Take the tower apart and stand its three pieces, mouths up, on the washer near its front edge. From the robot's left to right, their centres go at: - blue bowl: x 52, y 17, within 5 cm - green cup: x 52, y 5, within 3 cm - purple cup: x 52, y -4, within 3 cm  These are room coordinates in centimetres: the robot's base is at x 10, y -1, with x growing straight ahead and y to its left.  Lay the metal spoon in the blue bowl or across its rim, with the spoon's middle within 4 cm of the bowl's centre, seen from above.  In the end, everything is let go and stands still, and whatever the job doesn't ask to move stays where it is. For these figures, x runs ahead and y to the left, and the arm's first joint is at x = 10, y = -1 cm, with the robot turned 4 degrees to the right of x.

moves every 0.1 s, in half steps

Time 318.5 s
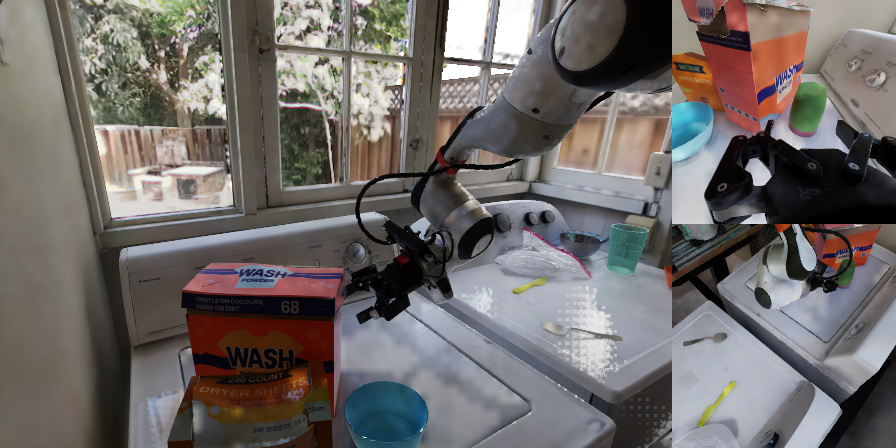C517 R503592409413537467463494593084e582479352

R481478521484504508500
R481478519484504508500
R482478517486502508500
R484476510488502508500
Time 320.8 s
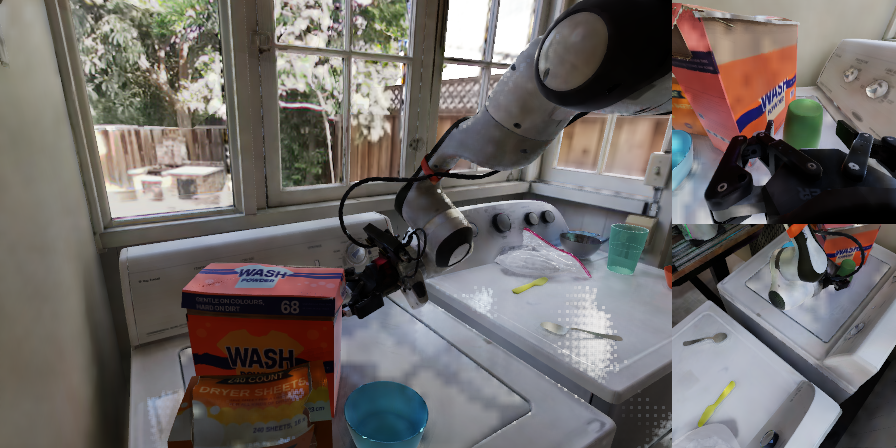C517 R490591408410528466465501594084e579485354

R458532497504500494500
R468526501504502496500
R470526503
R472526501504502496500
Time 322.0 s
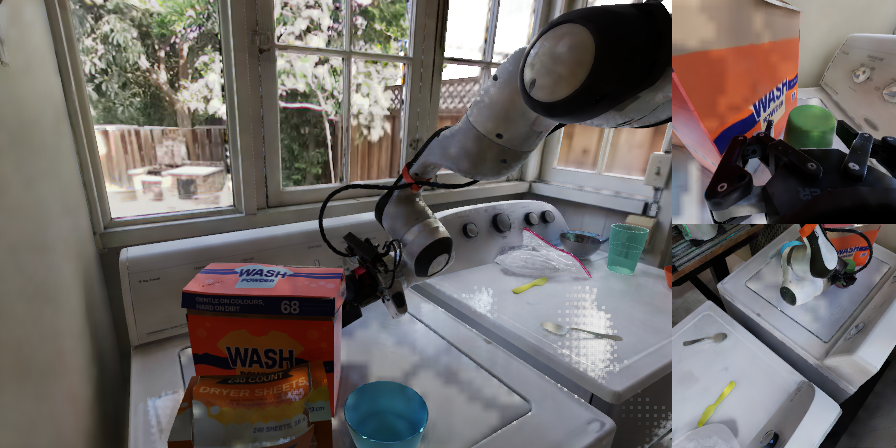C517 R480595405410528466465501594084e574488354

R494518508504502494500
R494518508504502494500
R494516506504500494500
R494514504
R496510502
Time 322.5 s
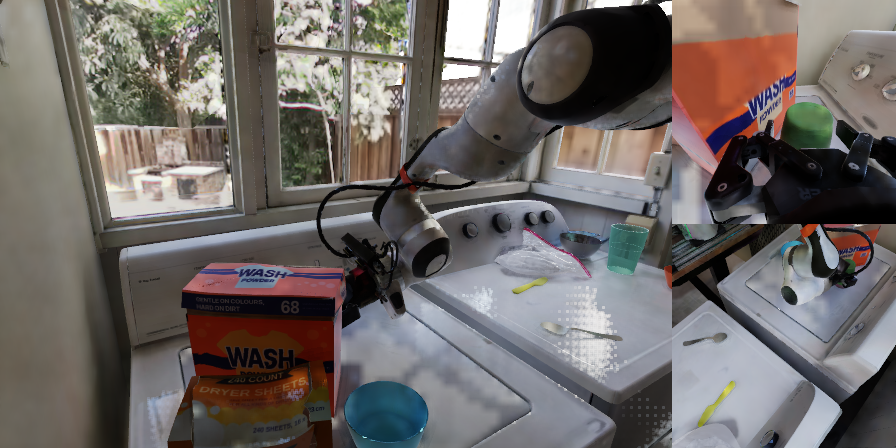C517 R479596406411530467465500594084e574488354

R500508500
R504504500
R504502500
R506500500
R506500500
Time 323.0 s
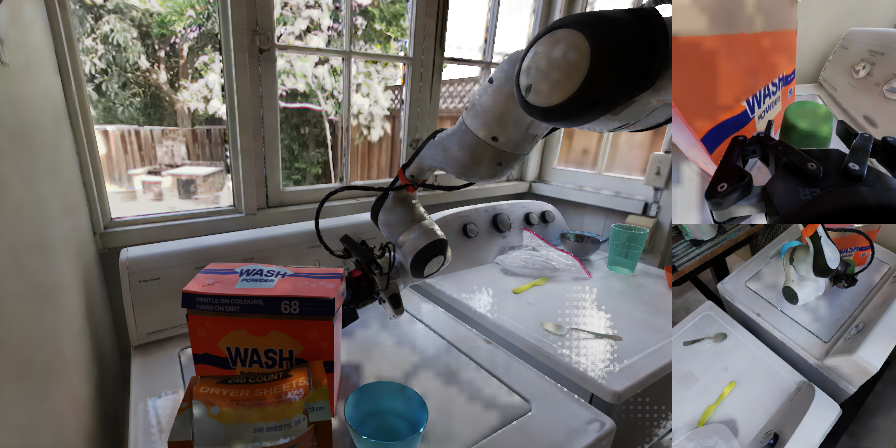C517 R479597406411531467465500594084e573489354

R504500498
R504500498
R502498496
R502498496
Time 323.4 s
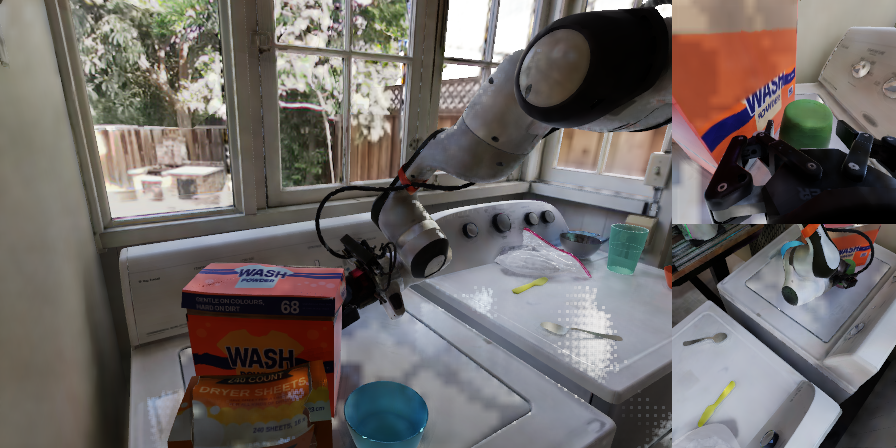C517 R479597406411531467465500594084e573489354

hold
hold
hold
R500496498500500502460
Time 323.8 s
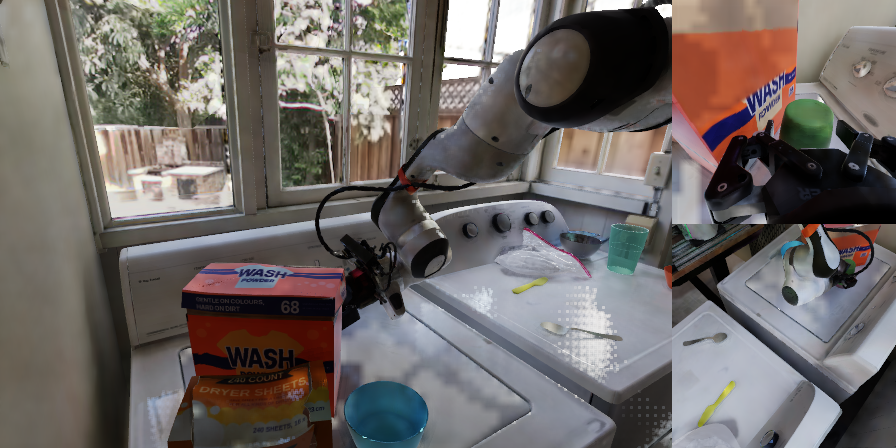C517 R479597406411531467465500594083e573489354

R500496498500500502460
R500496498500500502460
R500496498500500502460
R500496498500500502460
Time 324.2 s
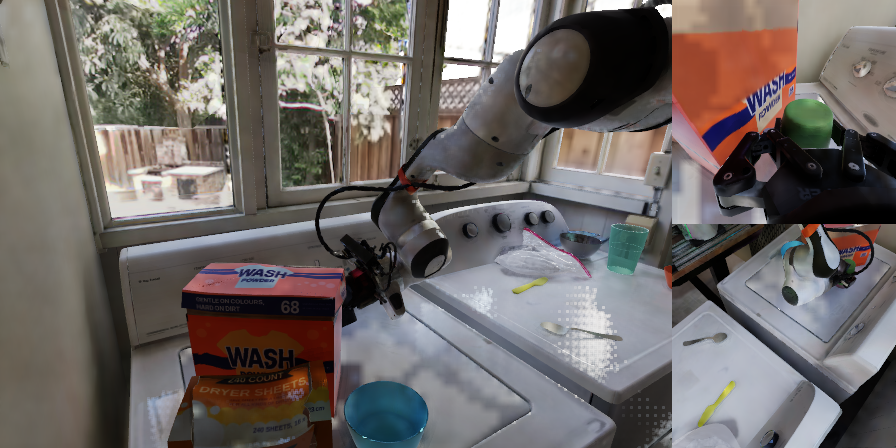C517 R479597406411531467465500594064e573489354

R500496498500500502460
R500496498500500502460
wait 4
R502468500
R502436500
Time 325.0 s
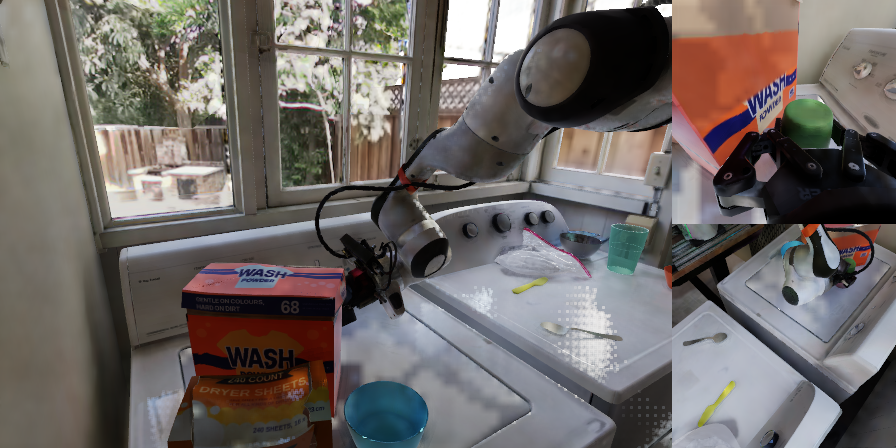C517 R479596406411531466464500593064e574488353

R502398502
R504372498
R514362494500502494490
R524362487500502492490
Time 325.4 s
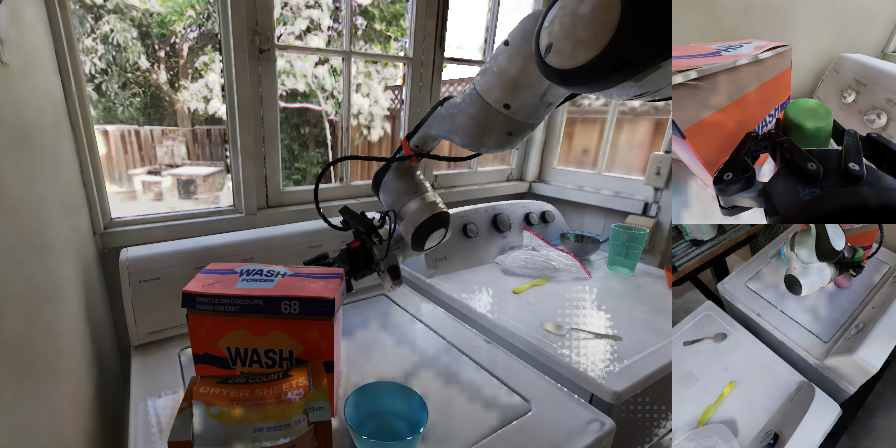C517 R478579408410530467465498594064e575479349

R558406482505498480490
R586450482511496470490
R596486483513496468490
R600508485515498464490
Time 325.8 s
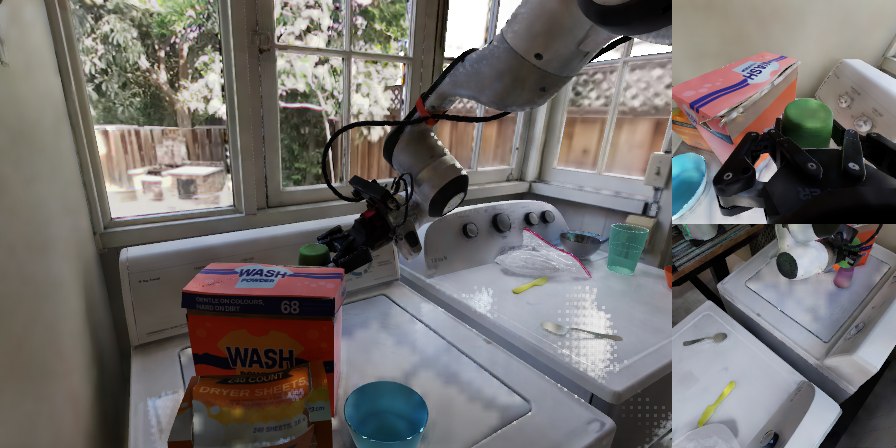C517 R488569407415540466462496592064e579468342

R598520487519498461490
R590522487519498461490
R590520485521498461490
R594518483523498459490
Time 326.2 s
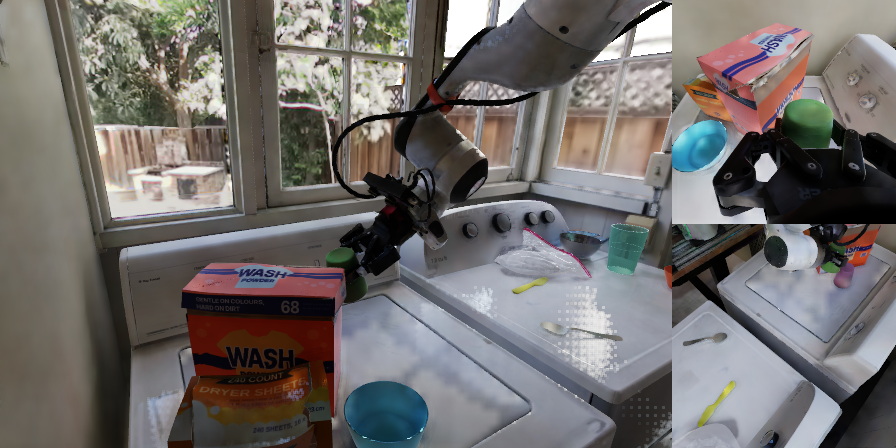C517 R501572407424557468458495591064e582462337

R584516482521498463490
R585516474521498461490
R587518466523498459490
R575518468521498463490
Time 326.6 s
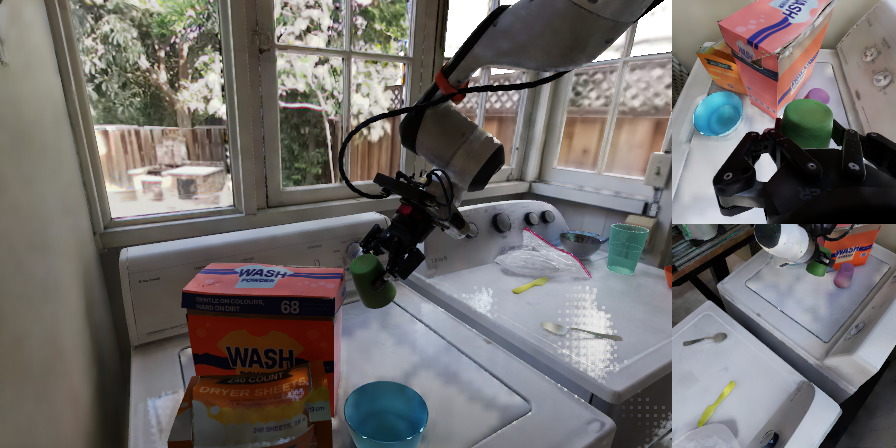C517 R514575404436572472454494589064e583456330

R573518458523498463490
R575518452525496461490
R565516454521498465490
R567516448523496465490
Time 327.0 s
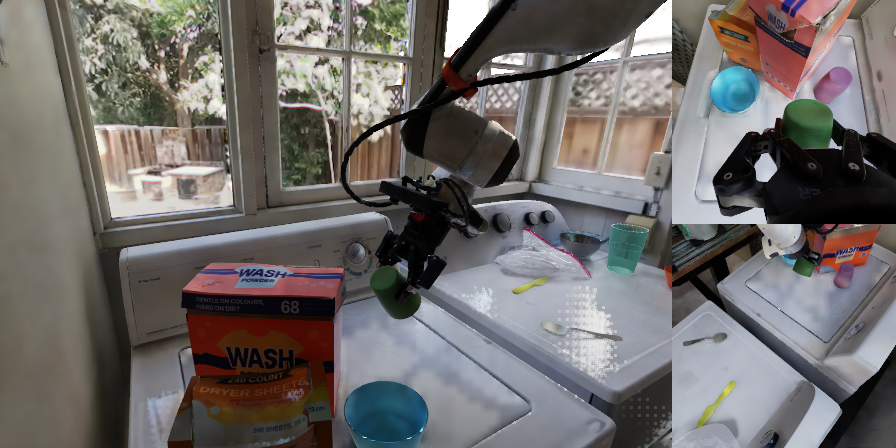C517 R523578398450584477450494587064e585451322

R568516444525496463490
R563514450523496467490
R562516446525496465490
R566518444529496463490
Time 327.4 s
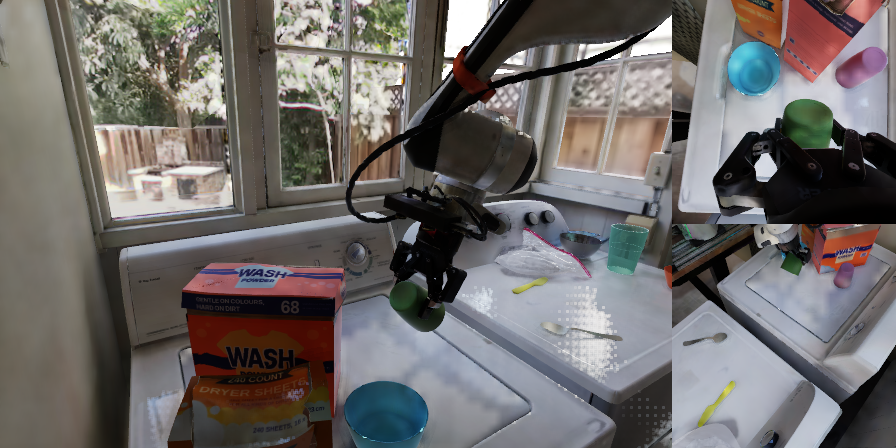C517 R533582390466593484446495584064e587447315

R555514454525496469490
R551518457527496467490
R551524461531494463490
R549534467533492459490
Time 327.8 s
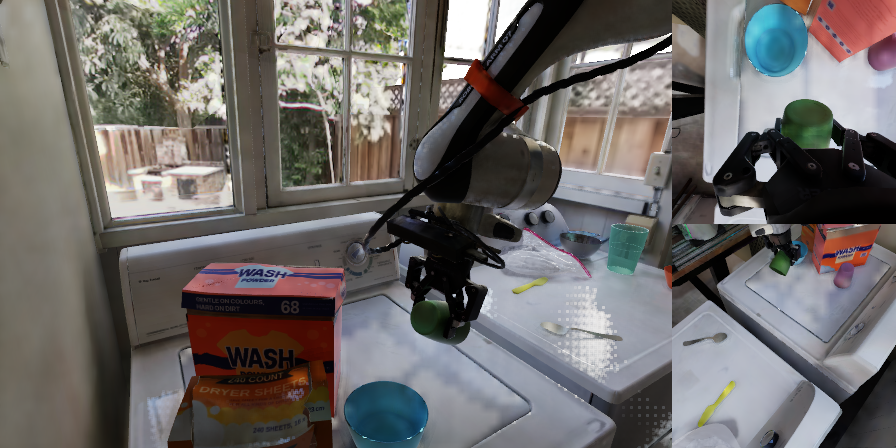C517 R542587383486599494443497582064e589444309

R539542467535492459490
R529546473535490459490
R521548479535490461490
R514554484535490461490
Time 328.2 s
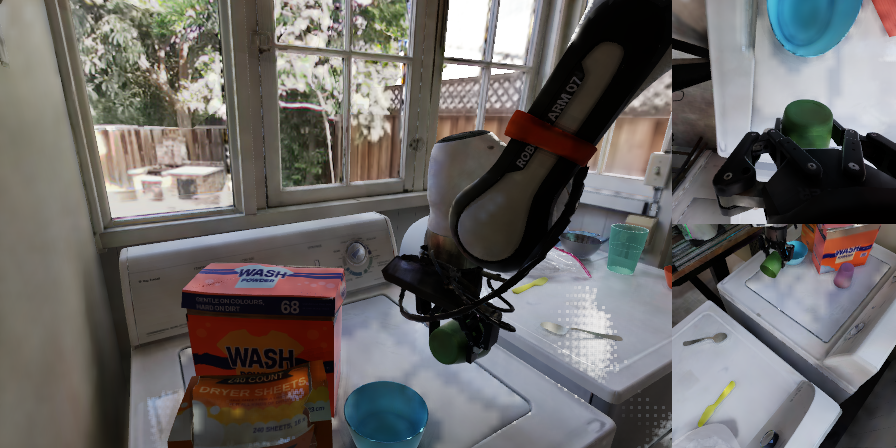C517 R549594378512599509438500578064e588444308

R508558490533490463490
R498548496523494475490
R494548500515496482490
R494542508512496486490
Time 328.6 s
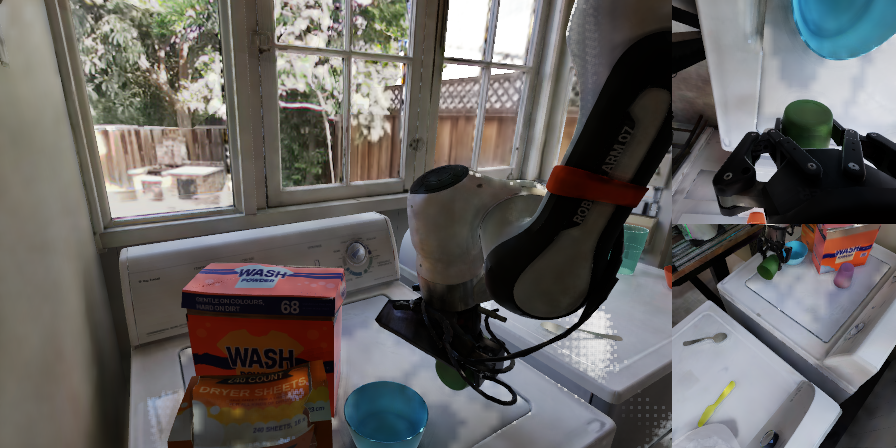C517 R552601374525595520436501576064e582446310

R492538516512496488490
R490536516512496490490
R486534516508496492490
R484530514506496496490
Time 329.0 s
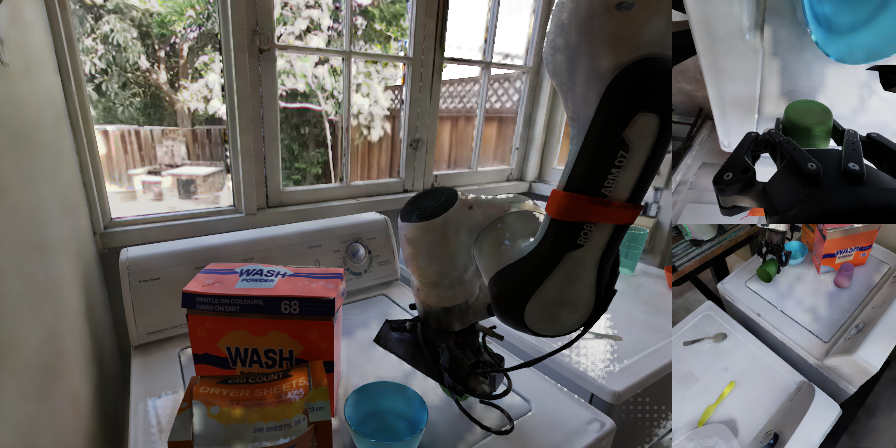C517 R553605374530592524435501576064e577449313

R484528516504496498490
R484526516
R482526515
R480524513504496502490
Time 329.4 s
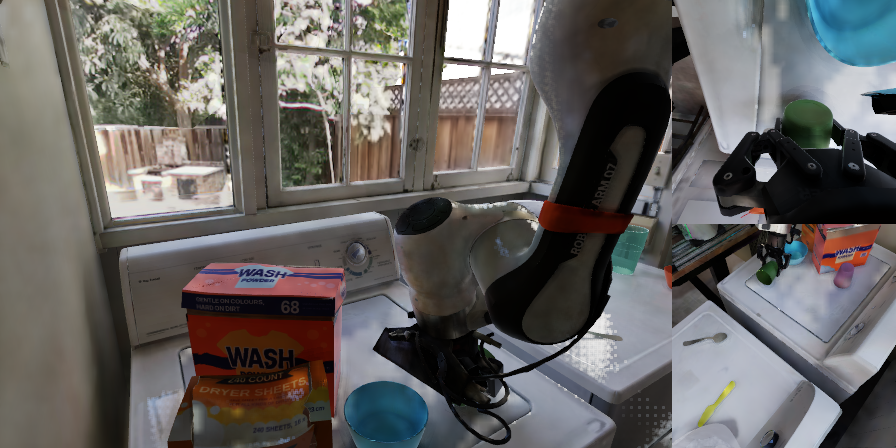C517 R554608374532592524436502576064e575450314

R478518513502494504490
R476514511502494504490
R474512511502494506490
R474510511502494506490
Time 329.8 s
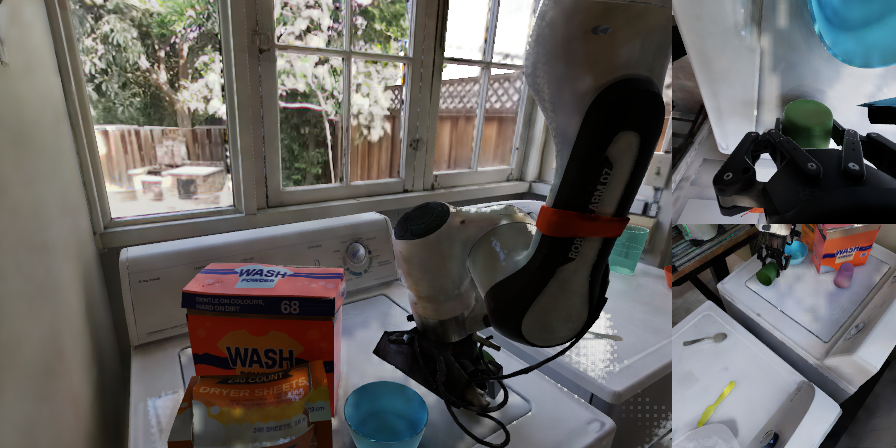C517 R553609375532591525435502576064e573451315

R476510511502496506490
R480510509
R488508504
R492506502
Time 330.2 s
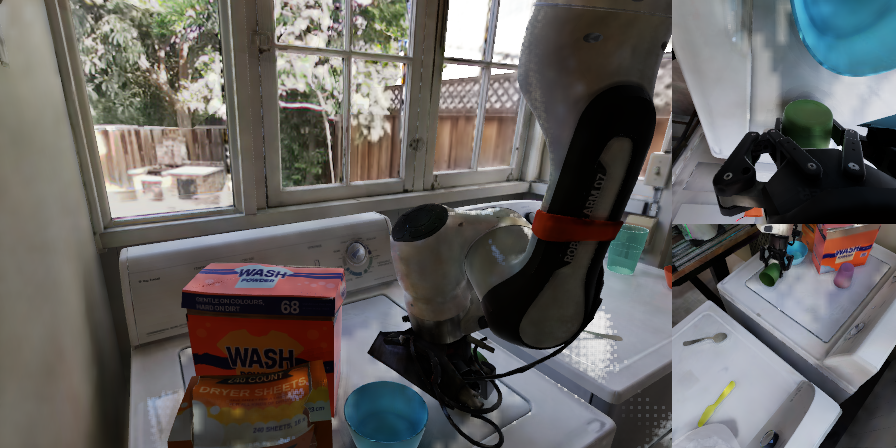C517 R551610376530592526434500575064e572452316

hold
hold
hold
R502496500
R502496498
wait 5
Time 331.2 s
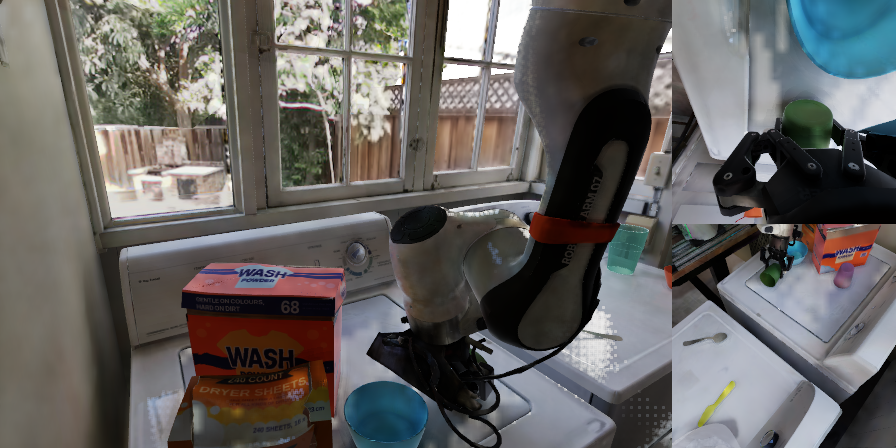C517 R551610376530592526434500575064e572453316

R502498498500500500520
R502498498500500500520
R502498498500500500520
R502498498500500500514
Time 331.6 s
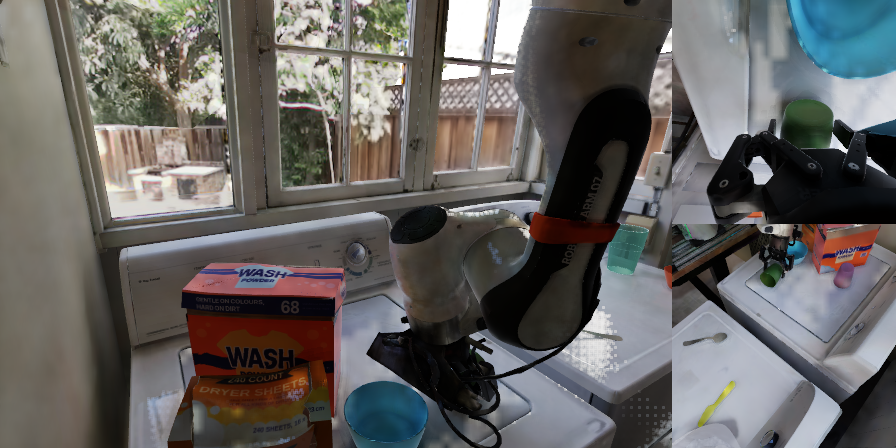C517 R551610376530592526434500575082e572452316

R502498498492500508506
R502498500483500519500
R506498500473500529500
R508496500467498535500
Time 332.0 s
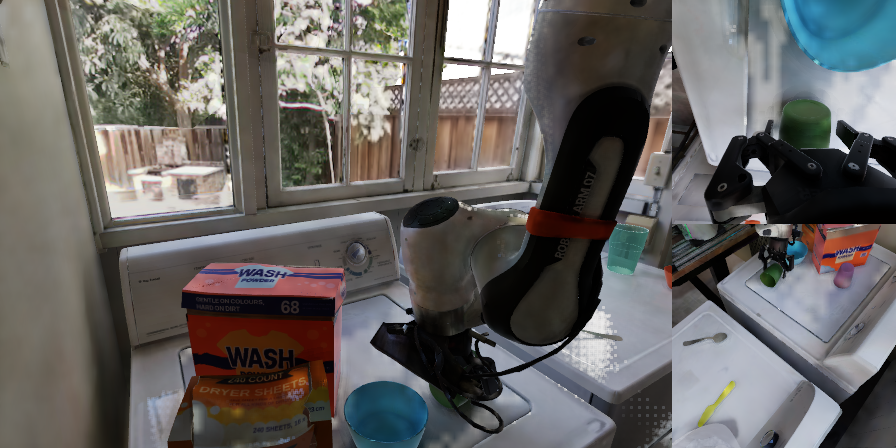C517 R550611376522596519435500576085e575452318

R508494500465496539500
R506494496463496541500
R504494494463494541500
R502494496465494543500
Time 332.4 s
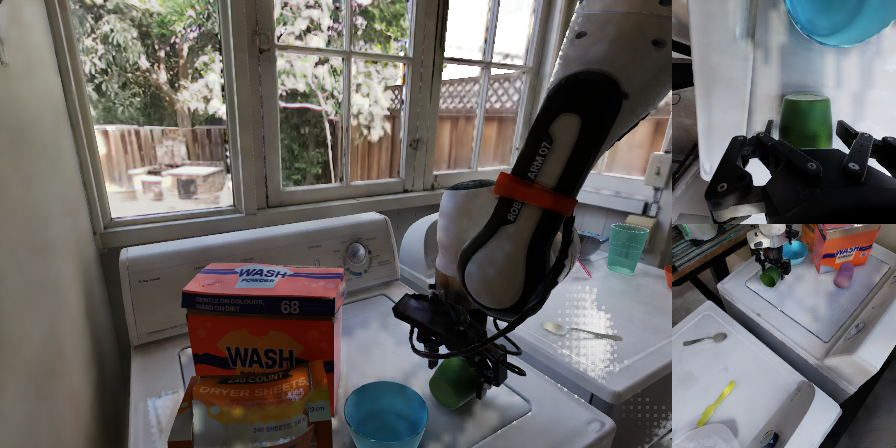C517 R552610377502600501436501576085e586451323

R502496494465494543500
R500498492463494541500
R494498492463494543500
R482500497461496545500
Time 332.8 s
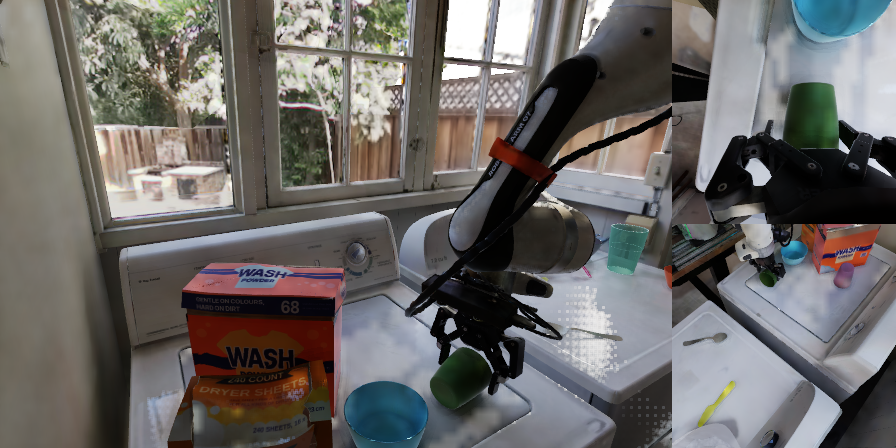C517 R555608377484598485435501576085e596451327

R474502501461496547500
R470504503459496549500
R468504507459498551500
R466502509459498553500
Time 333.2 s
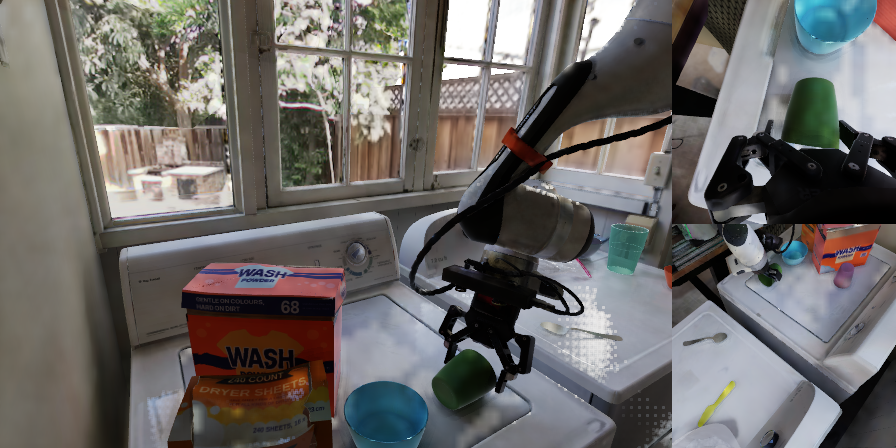C517 R557608376467589468434503575085e605455333

R464500511460500555500
R464498513462500555500
R462496515462502557500
R464494517462502557500
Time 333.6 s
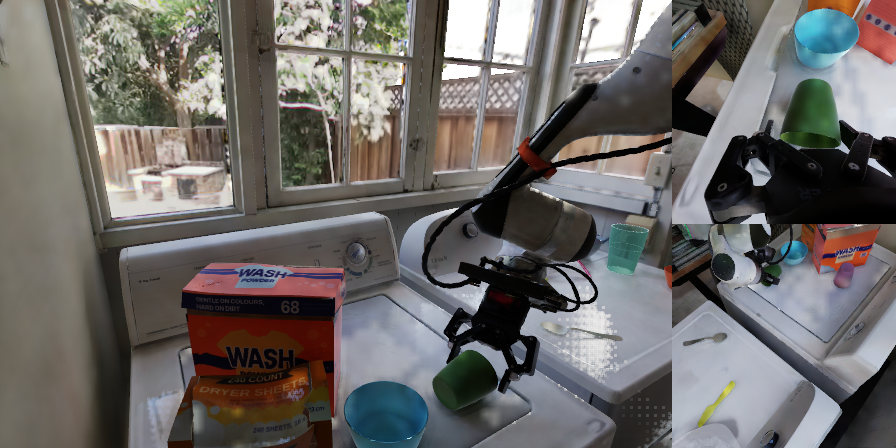C517 R557608375451573452433504574085e614463341

R467494519462502557500
R471494521462504557500
R471496523473504545500
R471498523483504532500
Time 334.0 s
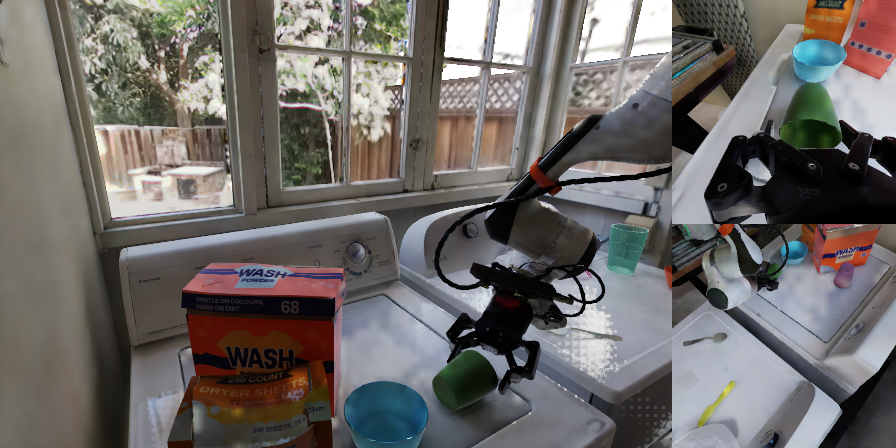C517 R557608376439554442433504574085e622473349

R471494519491504522500
R472488515497502518500
R474484513498502514500
R476484513498502514500
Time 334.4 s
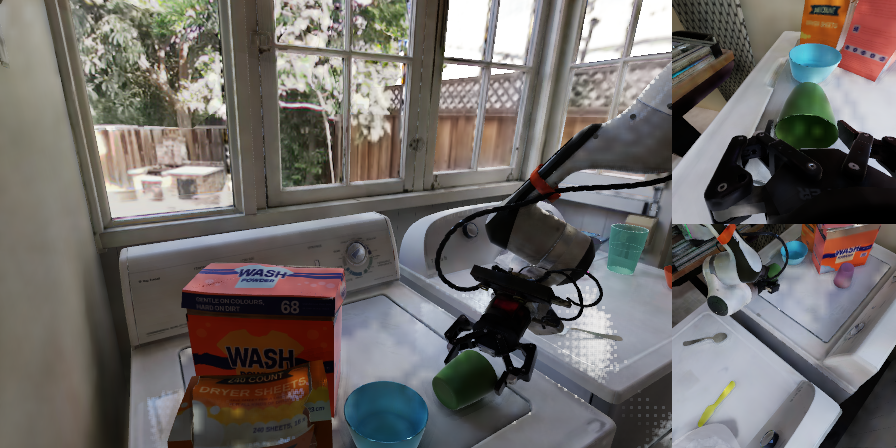C517 R556608377436550441433502574085e624477351

R478488511498502512500
R484494506498502508500
R490500504
R494502500
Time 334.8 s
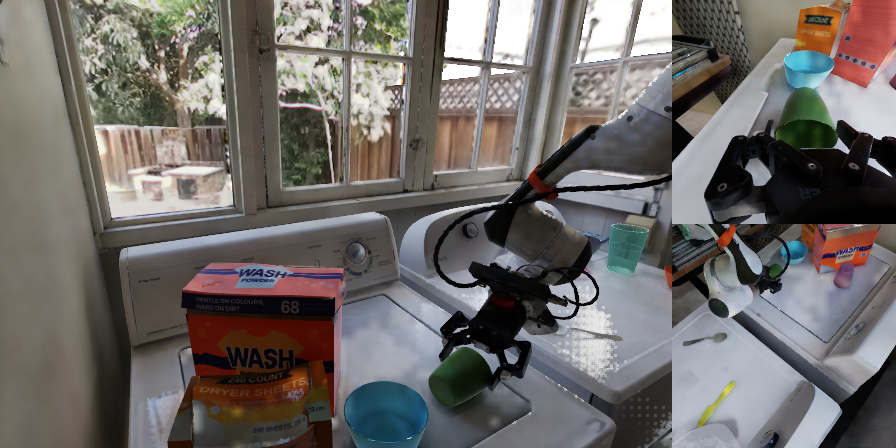C517 R553607378434547442434500575085e624478352

hold
hold
hold
hold
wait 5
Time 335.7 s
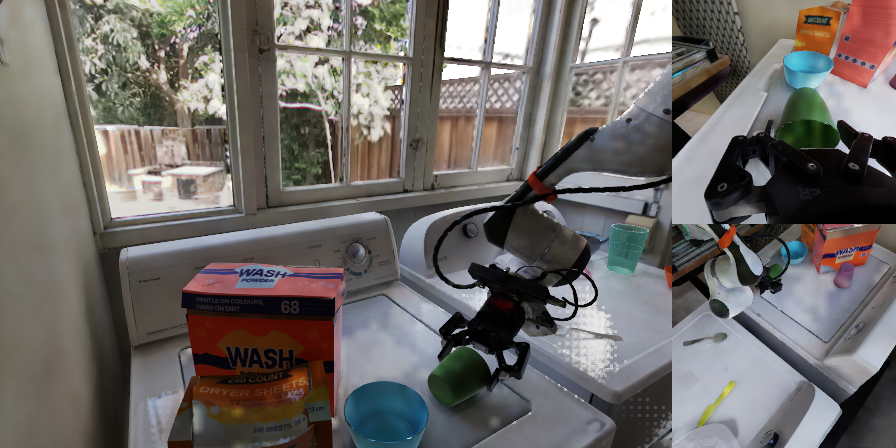C517 R553607378434546441434500575085e624478352

R502498500500500498460
R502498500500500498460
R502498500500500498460
R502498500500500498460
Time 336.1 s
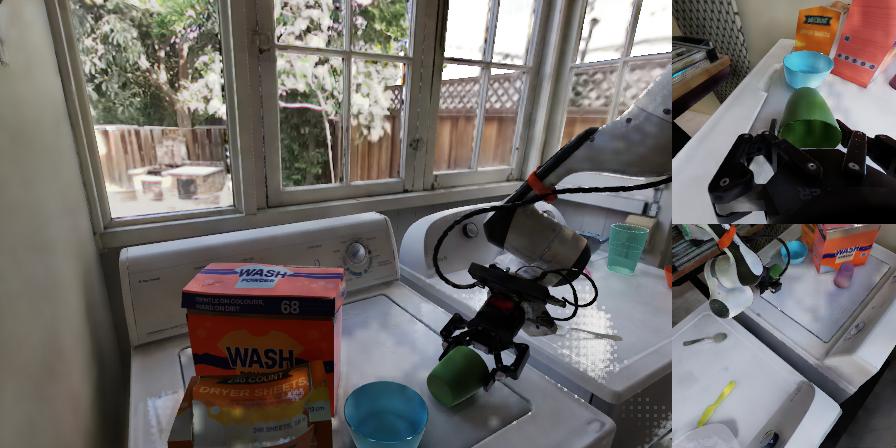C517 R553607378434546442434500575076e624478352

R502498500500500498460
R502498500500500498460
hold
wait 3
R500476496508500492490
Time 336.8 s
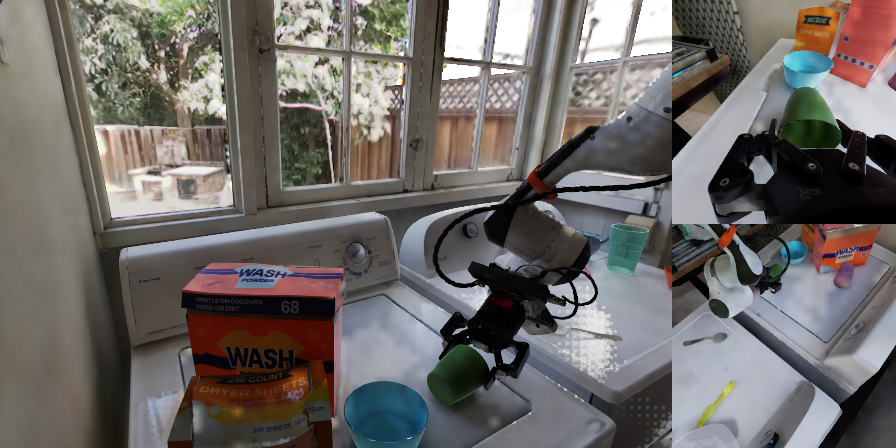C517 R553607378434547442434500575076e623477351

R500454494515498482490
R498436494527498471490
R496428490535498461490
R498438486541500457490
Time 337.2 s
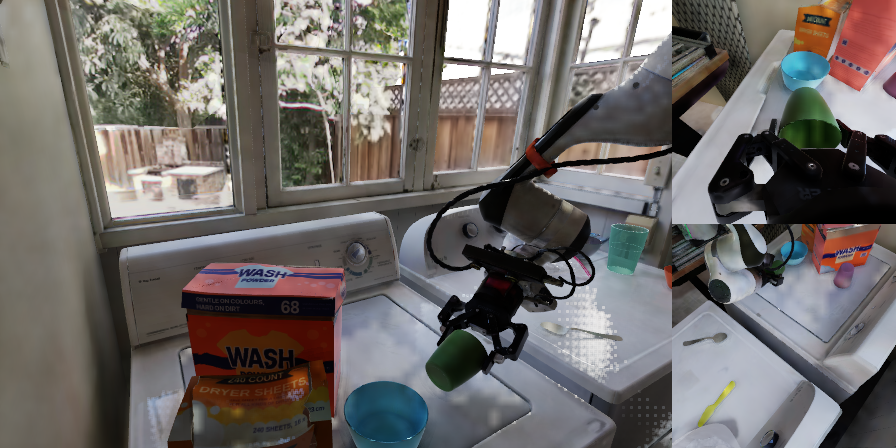C517 R552599379440559447433499574076e619467344

R499452480543500453490
R501468478543500453490
R501478480543500455490
R502484484541500455490
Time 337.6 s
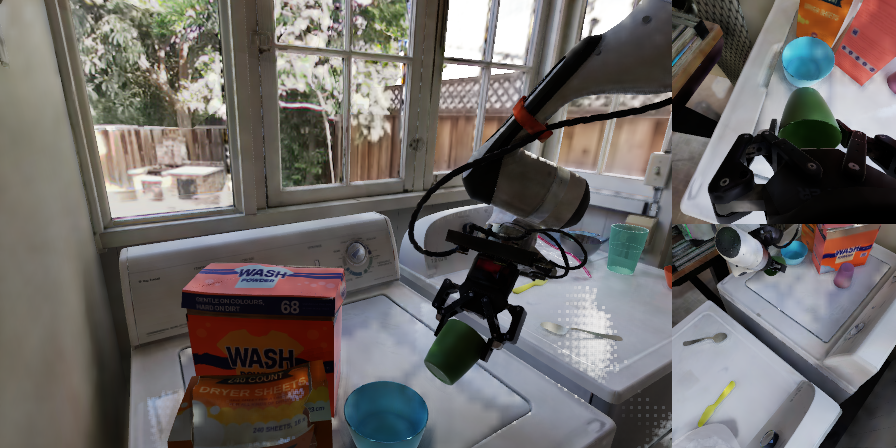C517 R550594378456580460432500574076e607452329

R502486486541500457490
R504488488543498457490
R504490490543496457490
R502490492543496455490
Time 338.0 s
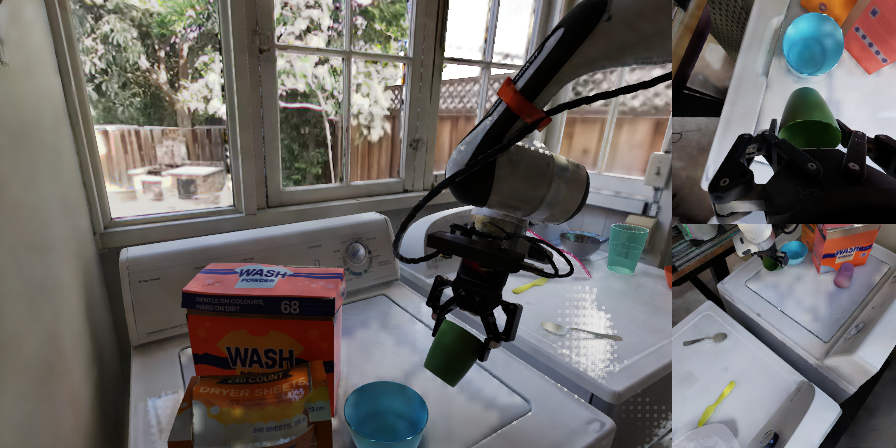C517 R550593376475594476432500574076e598446316

R500490492543496457490
R496492494543496459490
R492494494543496461490
R488498494541496461490
